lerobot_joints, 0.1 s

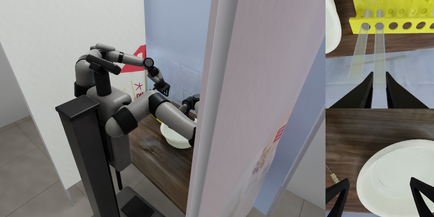R joints -16 82 -15 -142 -21 -47 -85, 307 -193 167, 0 -2 -100, 4 100 -2, 89. L joints -81 41 -77 -96 -58 -40 -40, 487 73 215, 41 -10 -91, 26 96 1, 17. Camera -433 -666 909, 63 53 -56, 64 -77 0
{"right_j1.pos": -16.4, "right_j2.pos": 82.5, "right_j3.pos": -15.1, "right_j4.pos": -142.3, "right_j5.pos": -21.1, "right_j6.pos": -46.5, "right_j7.pos": -85.3, "right_grip.pos": 99, "left_j1.pos": -80.8, "left_j2.pos": 41.4, "left_j3.pos": -77.2, "left_j4.pos": -96.2, "left_j5.pos": -58.4, "left_j6.pos": -39.6, "left_j7.pos": -40.0, "left_grip.pos": 19}

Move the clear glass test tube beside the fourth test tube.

{"right_j1.pos": -16.4, "right_j2.pos": 82.5, "right_j3.pos": -15.1, "right_j4.pos": -142.3, "right_j5.pos": -21.1, "right_j6.pos": -46.5, "right_j7.pos": -85.3, "right_grip.pos": 99, "left_j1.pos": -80.7, "left_j2.pos": 41.4, "left_j3.pos": -77.2, "left_j4.pos": -96.2, "left_j5.pos": -58.5, "left_j6.pos": -39.6, "left_j7.pos": -40.0, "left_grip.pos": 14}
